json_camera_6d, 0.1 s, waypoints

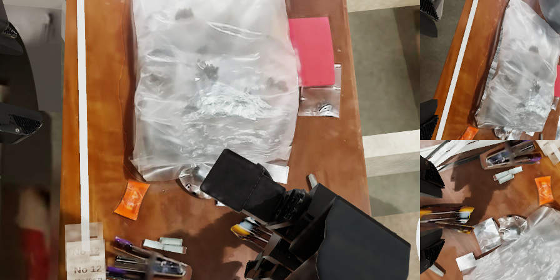R 76 125 875, -17 16 97, 52 -82 23, 45. L -217 -68 876, 49 7 87, 32 91 -26, 82. Camera 917, 0 -27 -96
{"right": {"position": [0.076, 0.125, 0.875], "rotation": [-0.838, -0.542, -0.060, 0.517, -0.825, 0.229], "gripper": 0.045}, "left": {"position": [-0.217, -0.068, 0.876], "rotation": [0.808, -0.406, -0.427, 0.322, 0.911, -0.257], "gripper": 0.082}}

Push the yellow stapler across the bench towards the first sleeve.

{"right": {"position": [0.081, 0.124, 0.875], "rotation": [-0.828, -0.558, -0.056, 0.533, -0.815, 0.229], "gripper": 0.045}, "left": {"position": [-0.217, -0.068, 0.877], "rotation": [0.804, -0.411, -0.430, 0.328, 0.909, -0.256], "gripper": 0.082}}
